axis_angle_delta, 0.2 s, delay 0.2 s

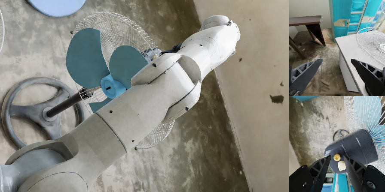R 326 -704 316, 4 -7 -100, 4 100 -7, 36. L 459 318 120, 80 -19 -57, -25 -97 -3, 82. Camera -20 4 1150, 23 -57 -79, -16 -82 55

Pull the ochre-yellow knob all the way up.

right position: 0.0 -0.1 -0.3; rotation: 0.92 0.24 0.30 0.1; gripper: 0.0
